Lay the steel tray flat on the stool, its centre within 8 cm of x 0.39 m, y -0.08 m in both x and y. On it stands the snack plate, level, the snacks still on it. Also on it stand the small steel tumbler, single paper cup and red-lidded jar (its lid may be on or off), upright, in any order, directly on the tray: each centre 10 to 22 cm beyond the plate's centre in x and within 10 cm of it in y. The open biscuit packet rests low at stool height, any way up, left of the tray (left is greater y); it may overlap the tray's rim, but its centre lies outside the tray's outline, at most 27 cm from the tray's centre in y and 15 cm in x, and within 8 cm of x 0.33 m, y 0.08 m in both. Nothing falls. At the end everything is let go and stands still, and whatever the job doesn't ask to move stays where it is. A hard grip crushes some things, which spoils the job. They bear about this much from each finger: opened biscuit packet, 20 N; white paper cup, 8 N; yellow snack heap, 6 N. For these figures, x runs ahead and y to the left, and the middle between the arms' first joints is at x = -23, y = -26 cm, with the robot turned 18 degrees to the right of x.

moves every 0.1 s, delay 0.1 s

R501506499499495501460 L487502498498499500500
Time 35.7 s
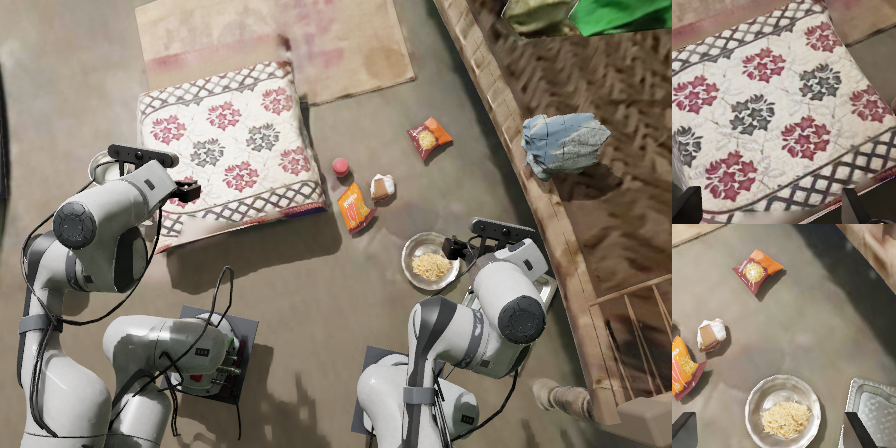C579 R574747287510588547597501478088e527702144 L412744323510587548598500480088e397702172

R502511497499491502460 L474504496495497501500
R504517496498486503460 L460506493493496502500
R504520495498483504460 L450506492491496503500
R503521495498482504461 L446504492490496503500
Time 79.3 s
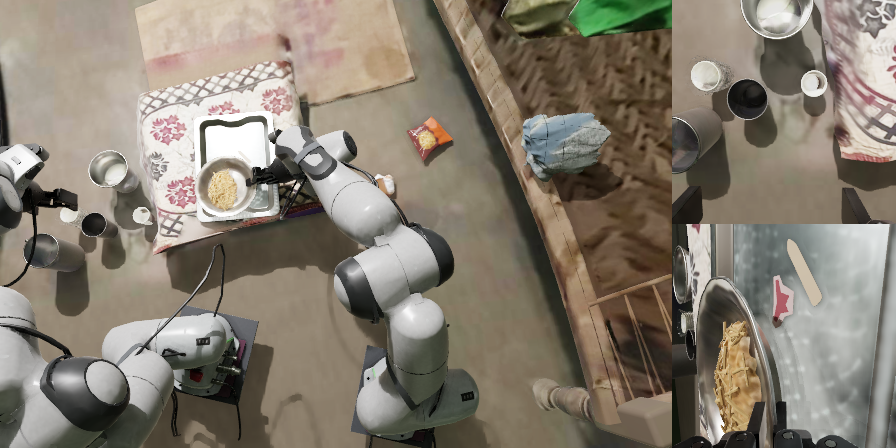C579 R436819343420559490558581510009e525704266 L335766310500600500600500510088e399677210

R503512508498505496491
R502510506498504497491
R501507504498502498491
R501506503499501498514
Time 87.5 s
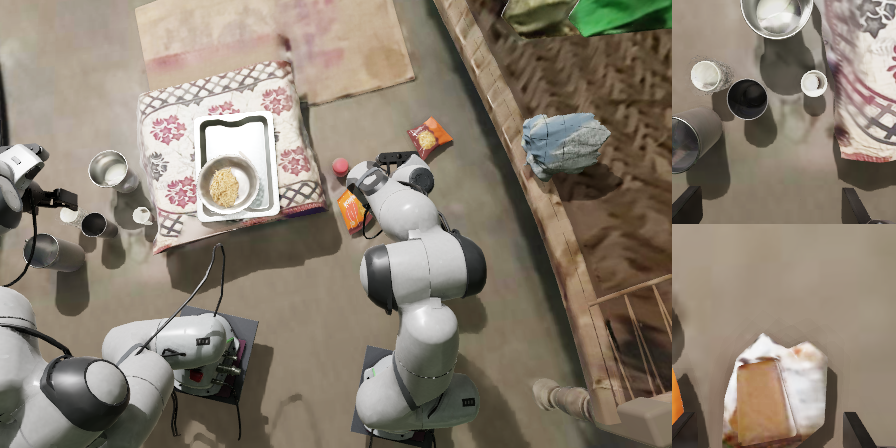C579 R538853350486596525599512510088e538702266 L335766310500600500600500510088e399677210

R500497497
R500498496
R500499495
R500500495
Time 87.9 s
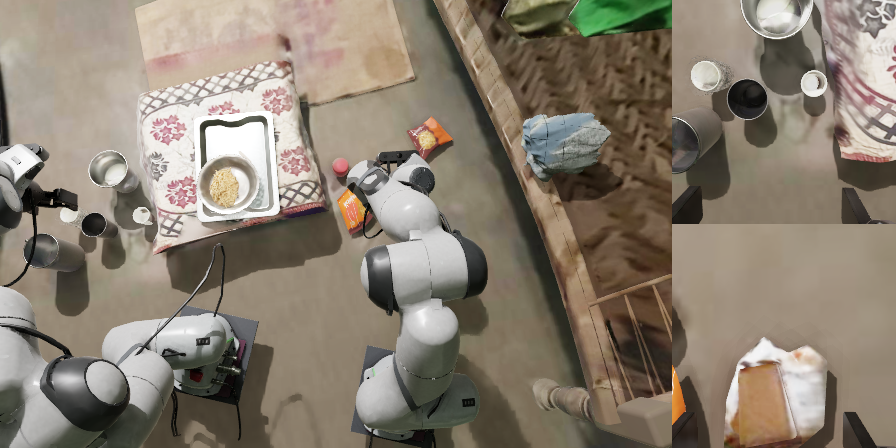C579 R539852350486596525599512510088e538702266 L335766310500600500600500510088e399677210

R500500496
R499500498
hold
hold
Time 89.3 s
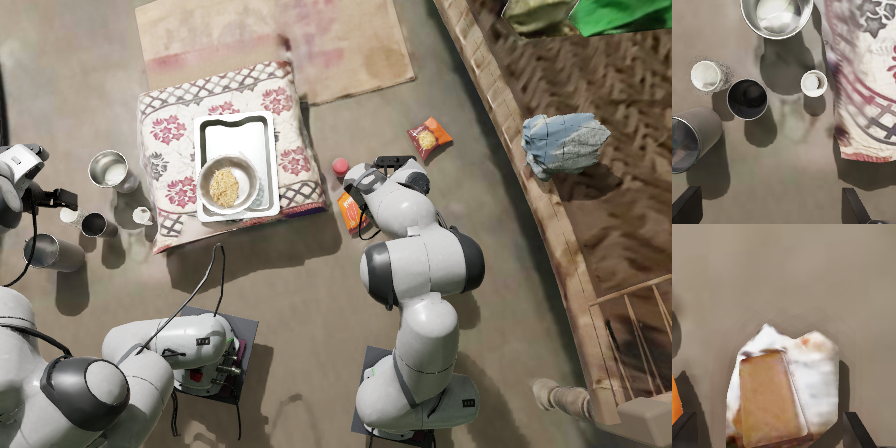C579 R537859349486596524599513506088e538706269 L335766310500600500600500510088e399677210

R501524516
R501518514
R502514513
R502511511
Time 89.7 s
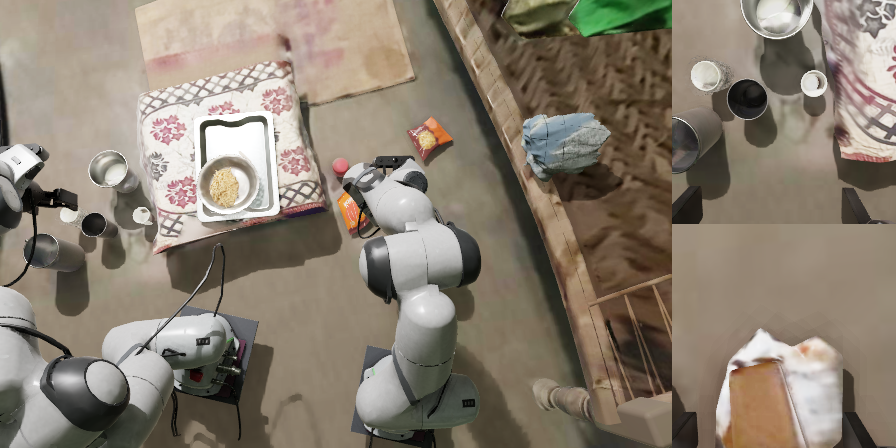C579 R536862350486596524599513506088e538709272 L335766310500600500600500510088e399677210

R502510510
R502510510
R501510508501502499484
R501508506501502499484
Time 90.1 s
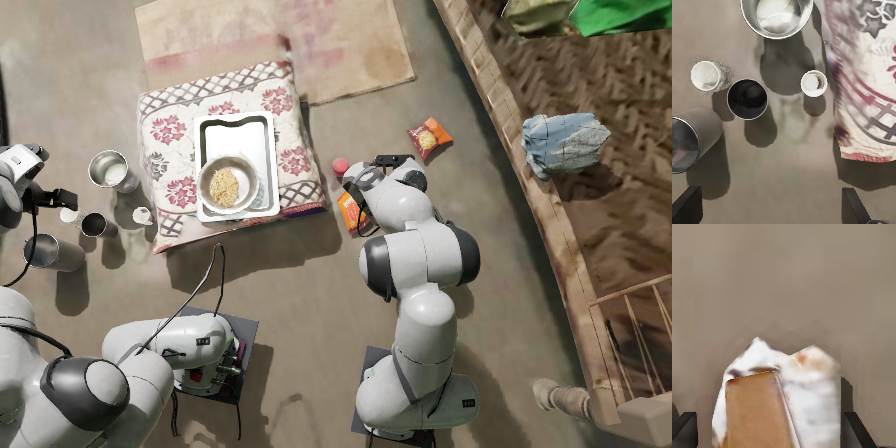C579 R537863352487596525599512505086e538710273 L335766310500600500600500510088e399677210

R500505503500501500486
R500502501
hold
hold
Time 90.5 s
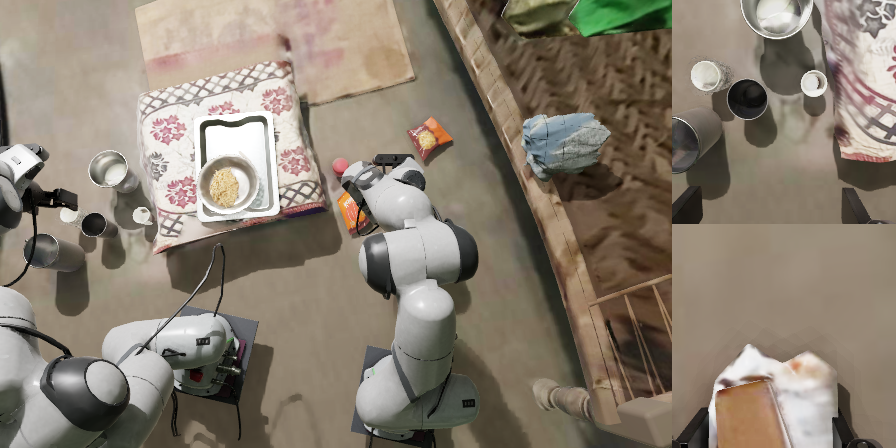C579 R537865353488596525599512504072e538712273 L335766310500600500600500510088e399677210

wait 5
R500491498
R499482498
R499467498
R499453498
R497439497
R496431493
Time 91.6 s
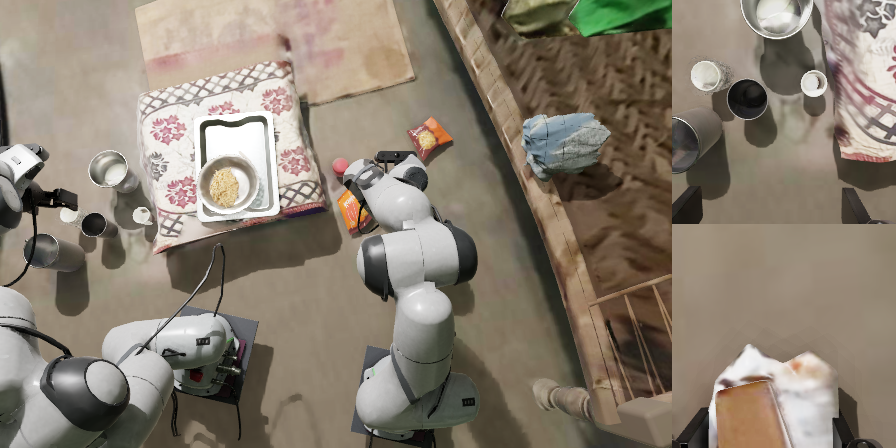C579 R538859356488596526599512503072e536708271 L335766310500600500600500510088e399677210

R495444489
R495461486
R496478484
R498488485
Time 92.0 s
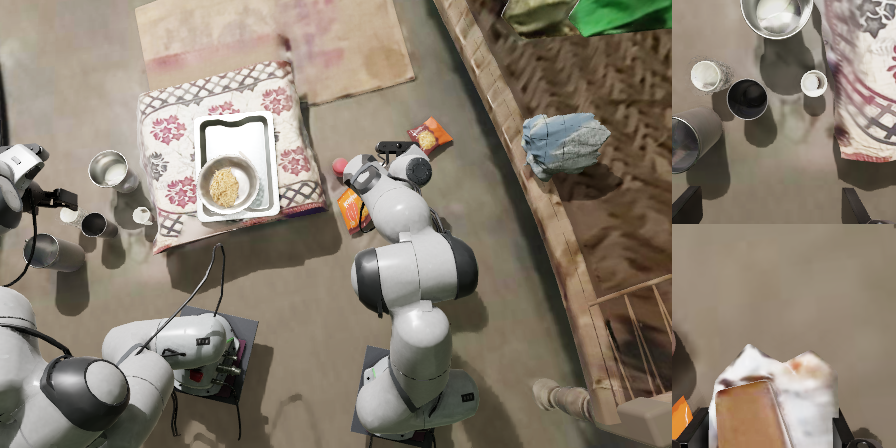C579 R537847356487596527599512503072e534701265 L335766310500600500600500510088e399677210

R499491487
R498491491
R498490496
R498492499
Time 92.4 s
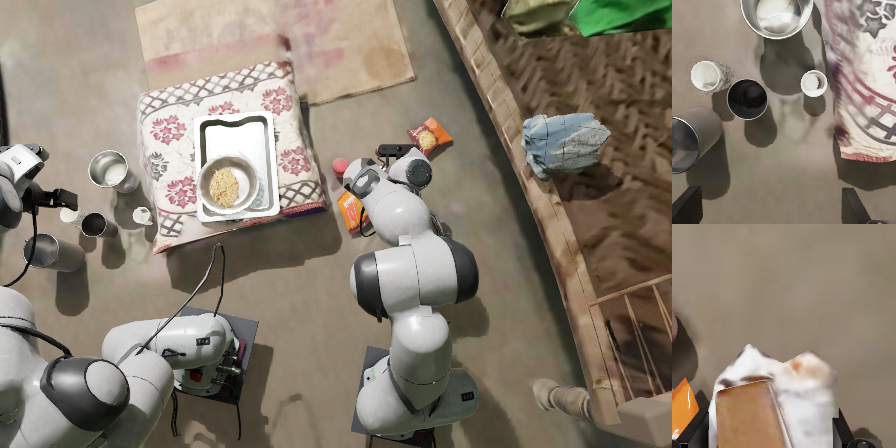C579 R537846353488596525599512504072e533699263 L335766310500600500600500510088e399677210

R499495500
hold
R501502501
R501503502
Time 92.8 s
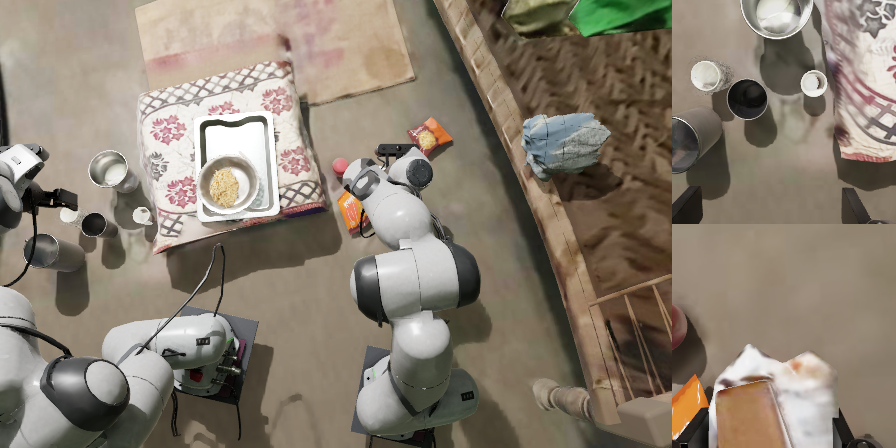C579 R537844352487596525599512504072e533697261 L335766310500600500600500510088e399677210

R500503502
R500503502
R500503502
R500503502
R500503502
R500503502
R500503502
R495489502501499500500
R490475502501498500500
R471461501501497500500
R453450498501496500500
R445451494501496501500
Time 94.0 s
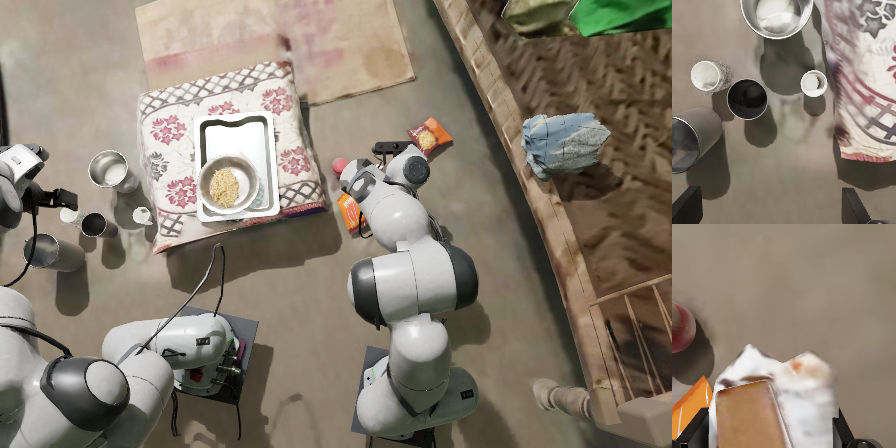C579 R532839354488596525599511507072e531695259 L335766310500600500600500510088e399677210

R445458489500496501500
R451467485499496501500
R469477486
R471481488
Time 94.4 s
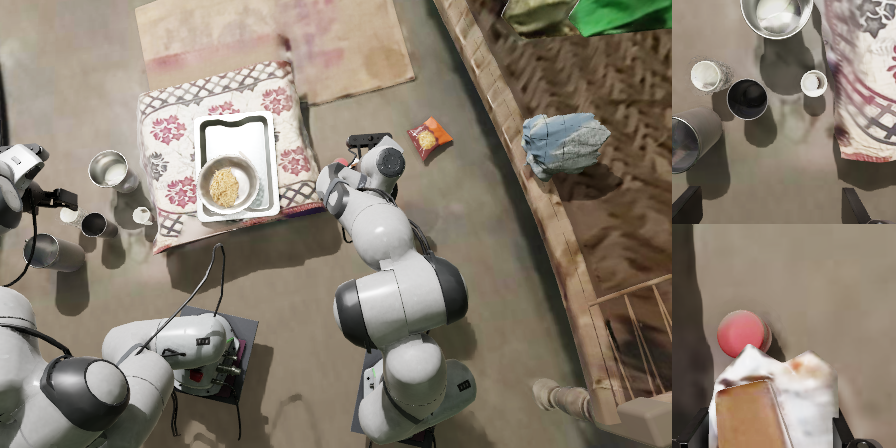C579 R514829353486596525599511512072e525691252 L335766310500600500600500510088e399677210

R469482489500498501500
R462480489500497501500
R468482490
R465482490500498501500
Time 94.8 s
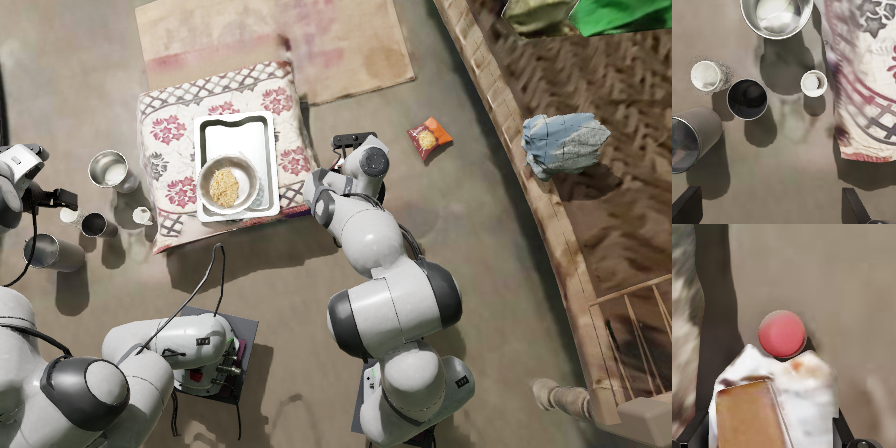C579 R504826352485596524598511515072e522689249 L335766310500600500600500510088e399677210

R464482491499498501500
R459481492499497501500
R466483494
R464483496500498501500
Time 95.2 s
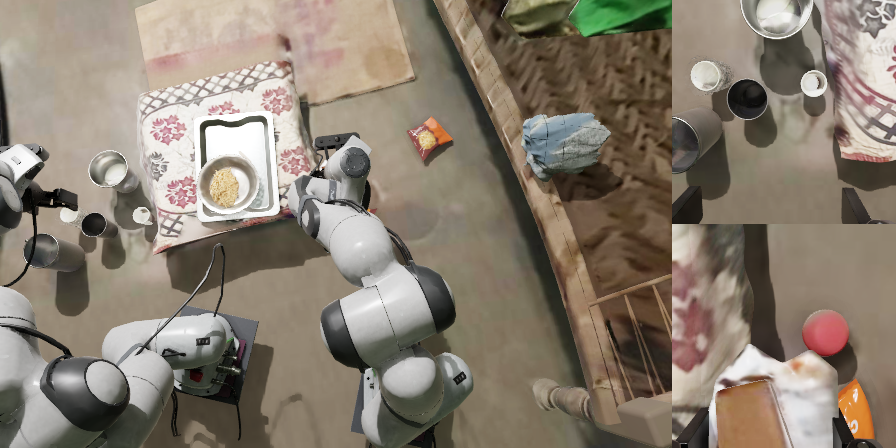C579 R493823350485596523598511517072e520689247 L335766310500600500600500510088e399677210

R462483496500497501500
R458483496500497500500
R465484497
R463485498500498501500
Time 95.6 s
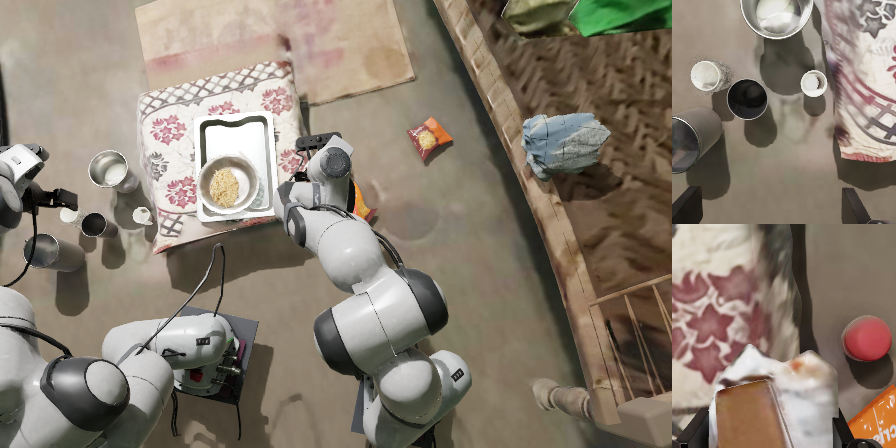C579 R481820349484596523597511520072e517688245 L335766310500600500600500510088e399677210

R462486498500498501500
R457486498499497501500
R465489499
R462490500500497500500
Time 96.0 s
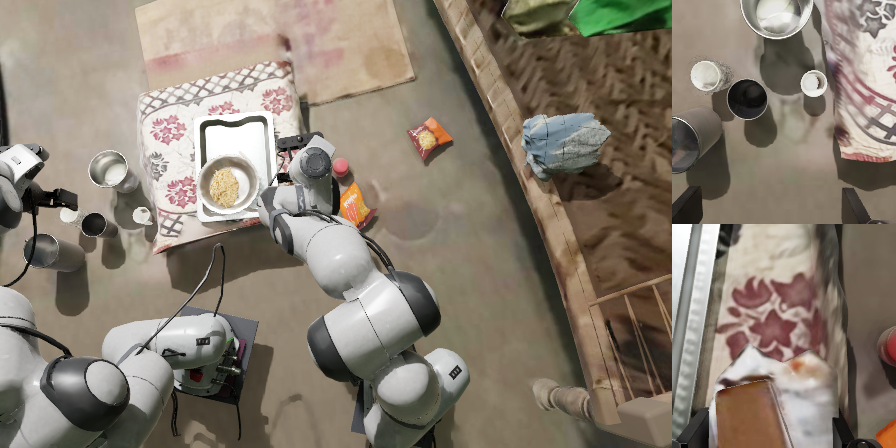C579 R470817347483596522597512523072e514689243 L335766310500600500600500510088e399677210

R461491501
R455492502500497499500
R463495503
R461495503500497500500
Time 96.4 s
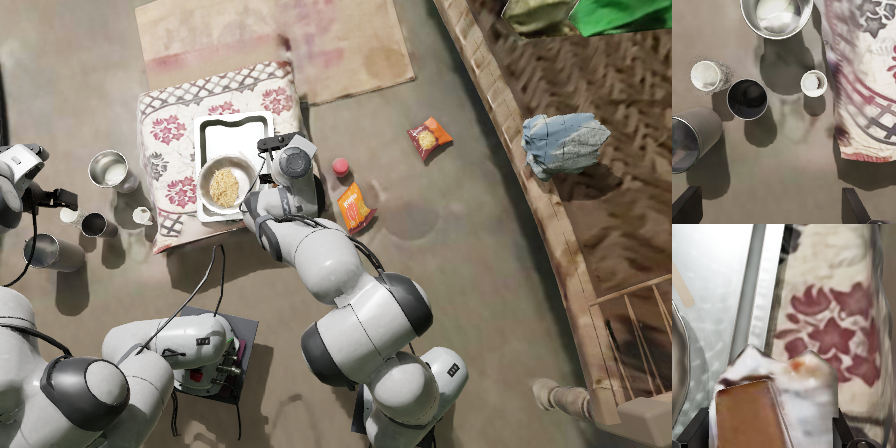C579 R458814346482596522596512526072e511689242 L335766310500600500600500510088e399677210

R460496504
R455495503500497499500
R462495503
R459495503500497500500
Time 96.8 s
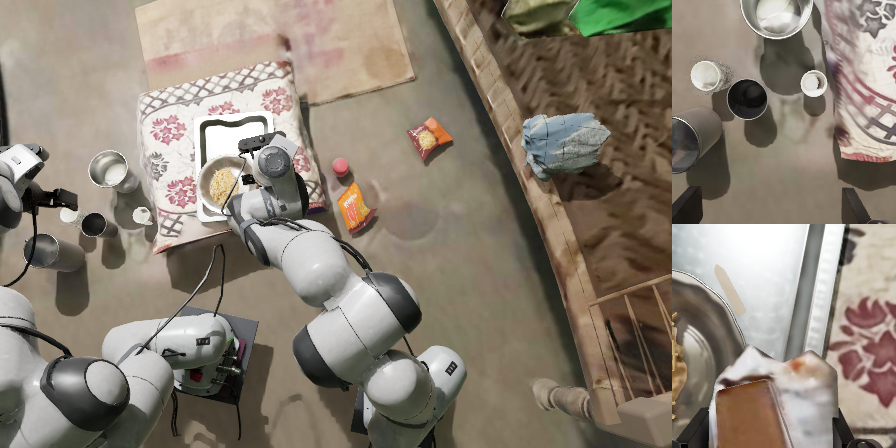C579 R447813345481596522595512529072e507691242 L335766310500600500600500510088e399677210

R457495503
R453495503500497500500
R460496503
R457497502500497500500
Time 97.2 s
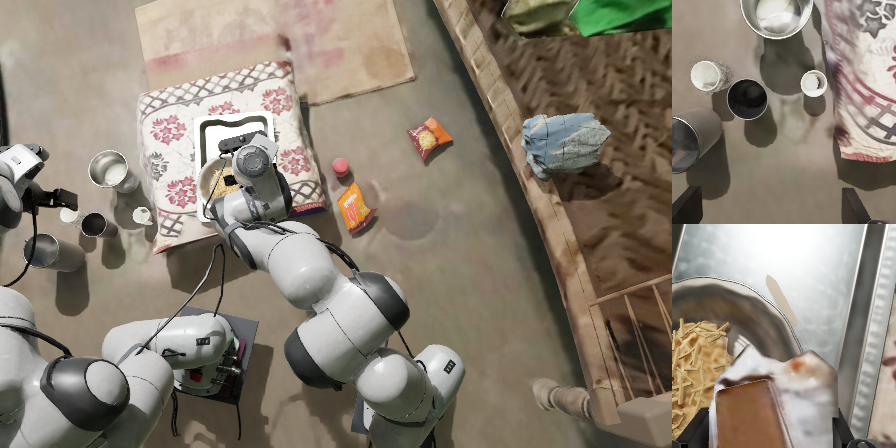C579 R436811345481596521594512532072e503694242 L335766310500600500600500510088e399677210

R455497502499497499500
R450496502499497500500
R458497502
R456498502500497500500
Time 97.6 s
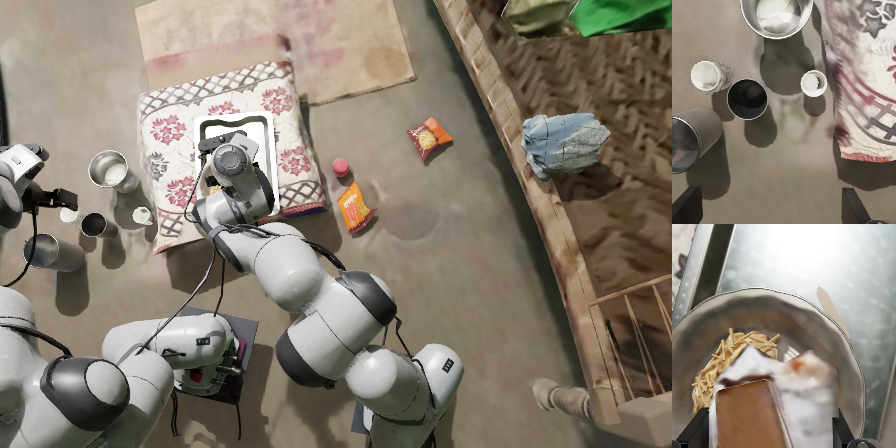C579 R424810344480596520593512534072e498697243 L335766310500600500600500510088e399677210

R454499502
R449498501500497500500
R456498502
R454499501500497500500
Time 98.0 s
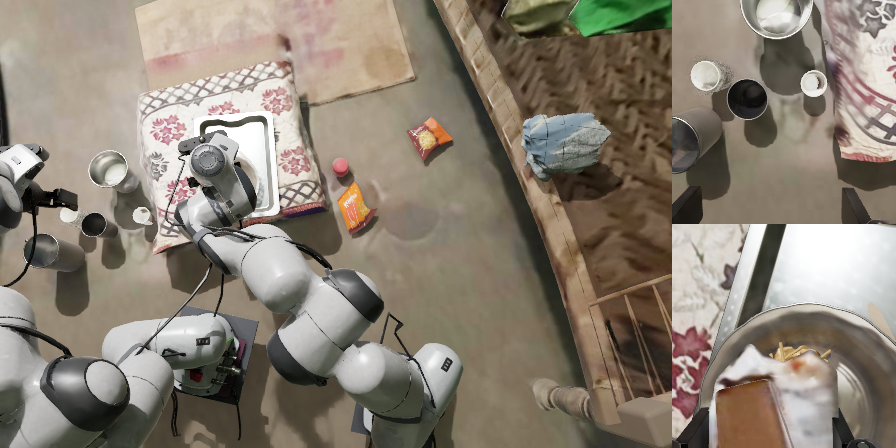C579 R413809343480596520592512537072e494702243 L335766310500600500600500510088e399677210

R453500502500497500500
R448500502500496500500
R456500502
R454502502
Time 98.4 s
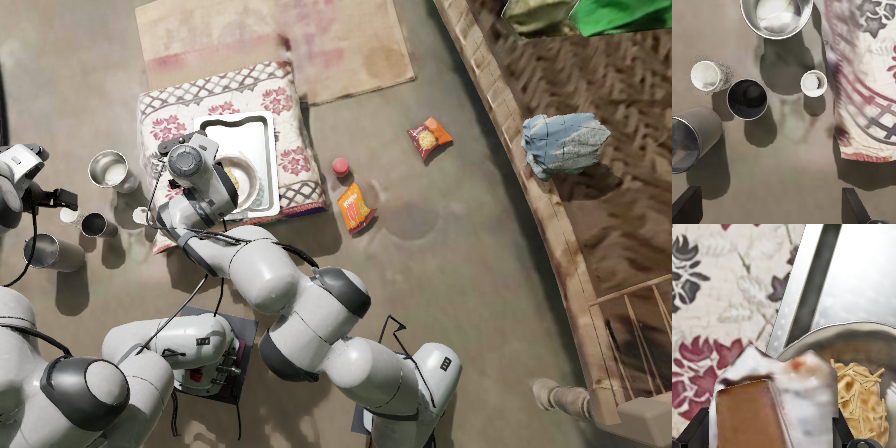C579 R401808342480596519591511540072e489707245 L335766310500600500600500510088e399677210

R452504502499497500500
R450504501499497500500
R448509501500496501500
R448514502500496501500
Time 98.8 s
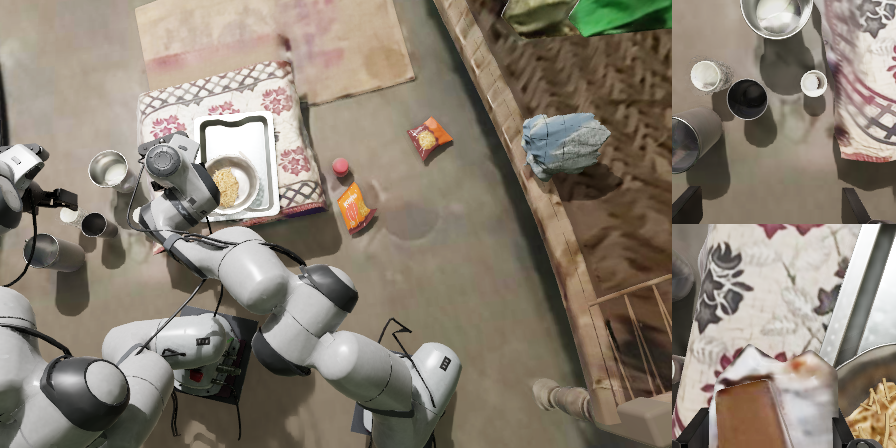C579 R390809341480596518590511542072e485715247 L335766310500600500600500510088e399677210

R460523503
R471530504
R482532505
R488529504
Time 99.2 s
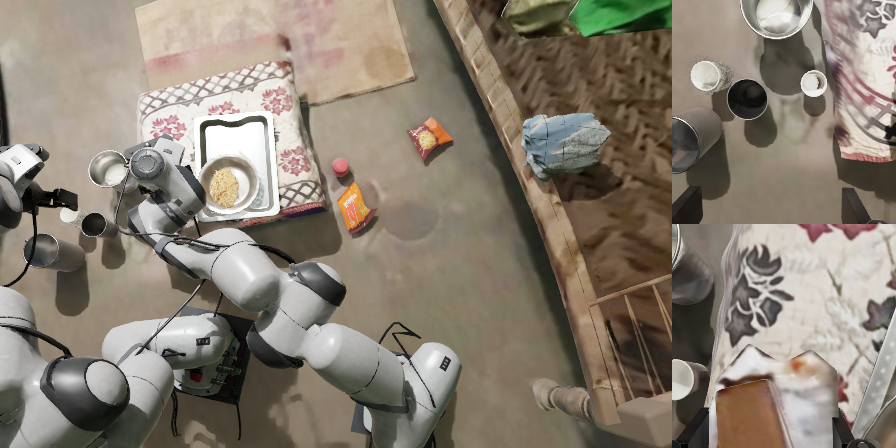C579 R382816341480596518589510544072e480725249 L335766310500600500600500510088e399677210

R490521504
R490515504
R489511504501500503500
R489509504501500504500
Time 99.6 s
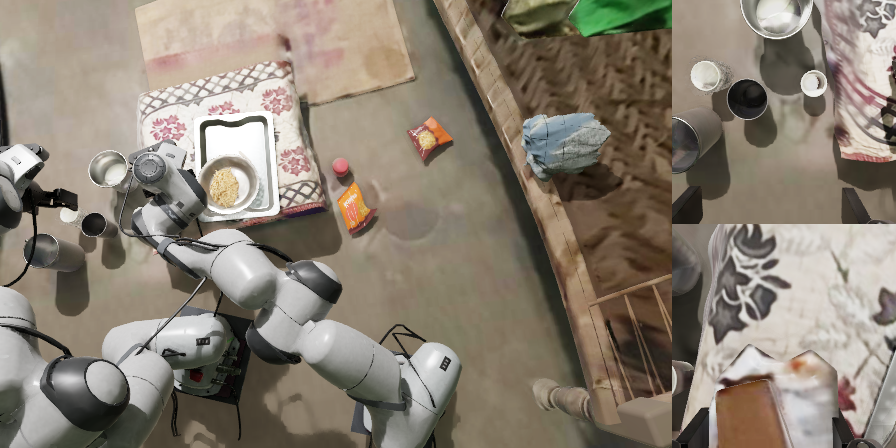C579 R382823341482597517589509545072e479730250 L335766310500600500600500510088e399677210

R489508504501500504500
R489509504501500504500
R489509503501500504500
R489510503500500504500
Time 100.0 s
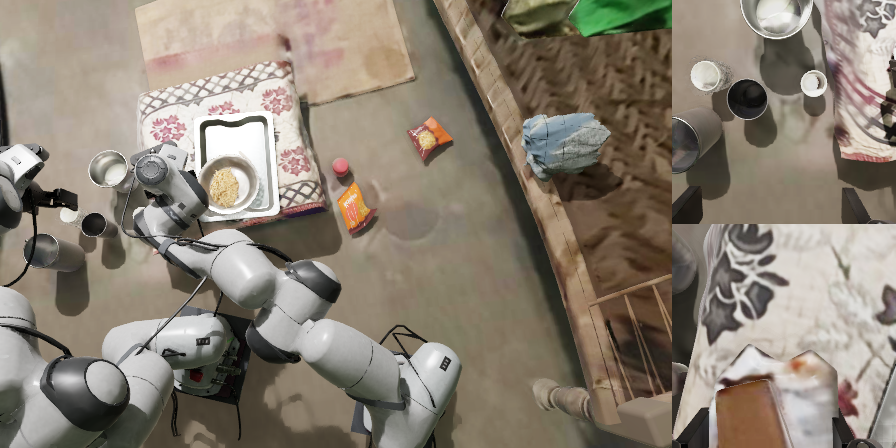C579 R382826341482597518589509545072e479731250 L335766310500600500600500510088e399677210

R489507503500500504500
R489504503500500504500
R489503503500500504500
R489503502500500504500
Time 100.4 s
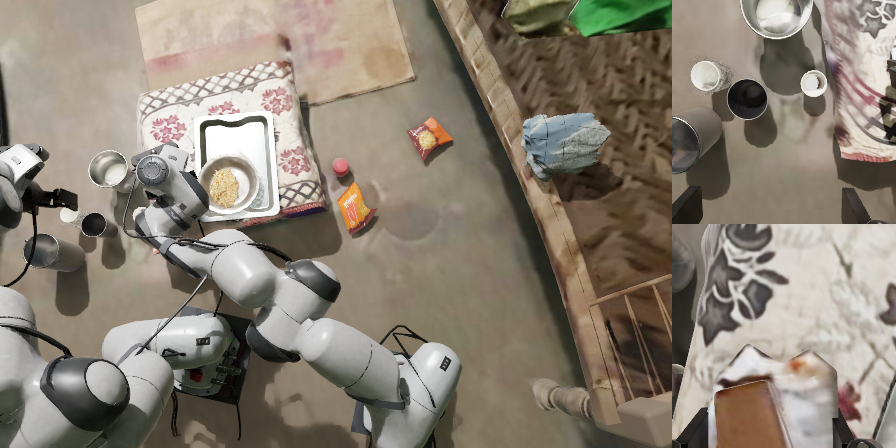C579 R382827341481597517589509545072e479732250 L335766310500600500600500510088e399677210

R491502502500500503500
R494502502
R496502501500500501516
R498501500500500501516
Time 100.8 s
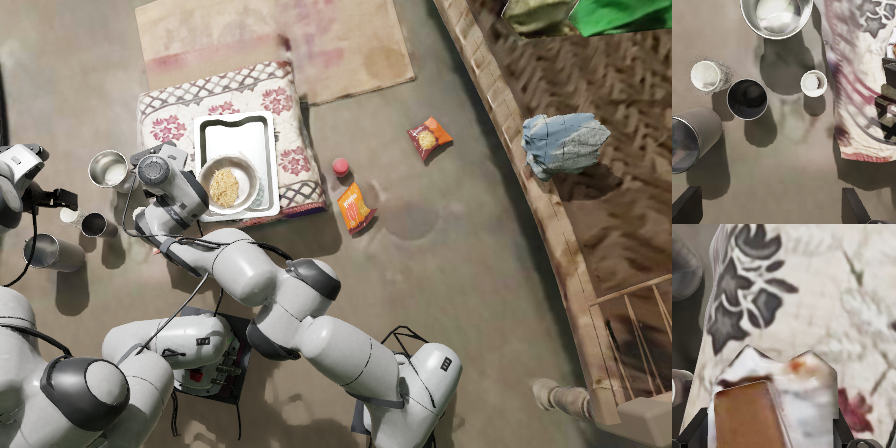C579 R380827342479596518589511545074e479734251 L335766310500600500600500510088e399677210

R499501499500500500514
hold
R500497499
R501497499
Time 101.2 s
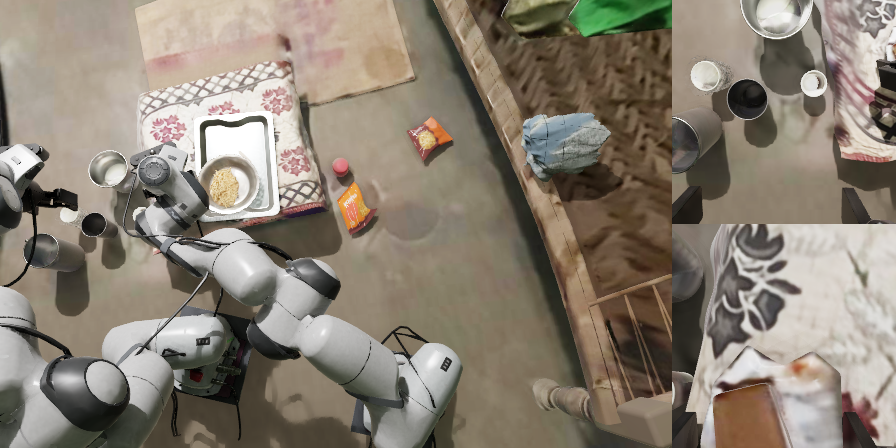C579 R379828342478596518589512545088e479735251 L335766310500600500600500510088e399677210

R501498499
R502499498
R502499498
R502499498
R502499498
R502499498
R502499498
R502499498
R502499498
R502499498
R502499498
R502499499
R503499499
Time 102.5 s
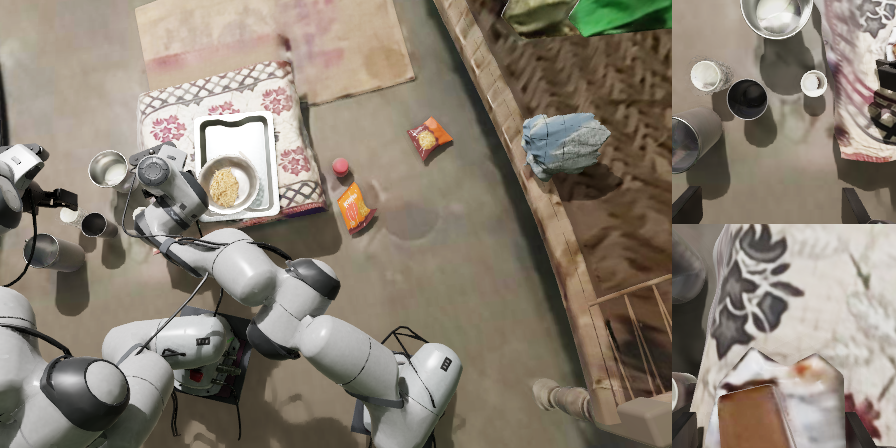C579 R379827342478596518589512545088e478735251 L335765310500600500600500510088e399677210

R502499499
R502499499
hold
hold
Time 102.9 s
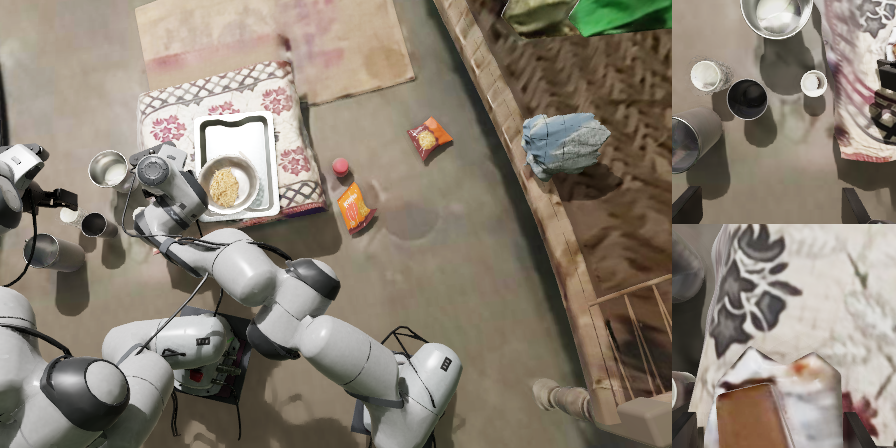C579 R379827342479596518589511545088e478734251 L335765310500600500600500510088e399677210

hold
hold
hold
hold
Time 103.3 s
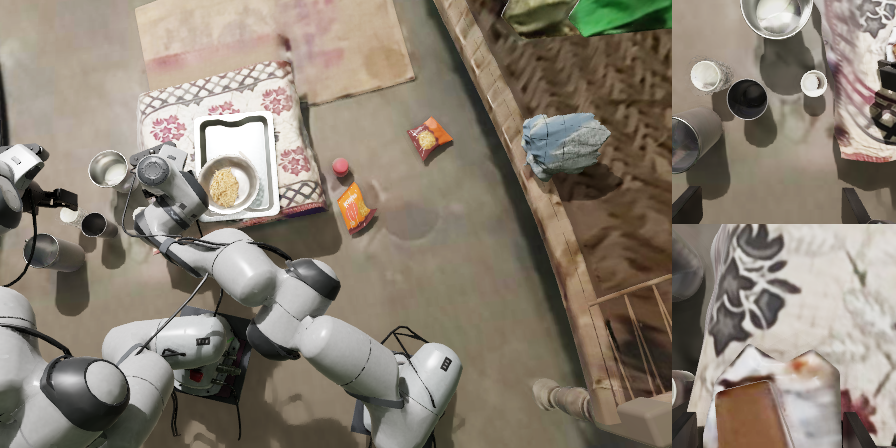C579 R380827342479596518589511545088e479734251 L335765310500600500600500510088e399677210

hold
hold
R501489501
R502478502
R505468502500502500500
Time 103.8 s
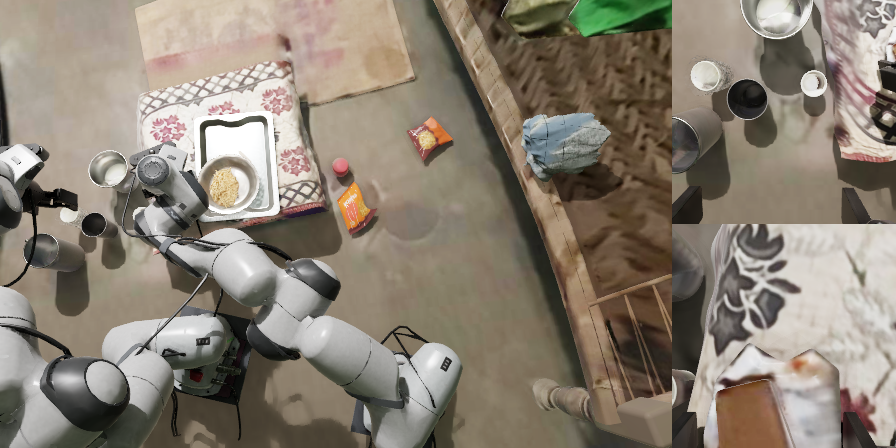C579 R380826342479596518589512544088e479732251 L335765310500600500600500510088e399677210

R509461502500504500500
R522465503500507499486
R534472504500511498486
R537482503499511498488
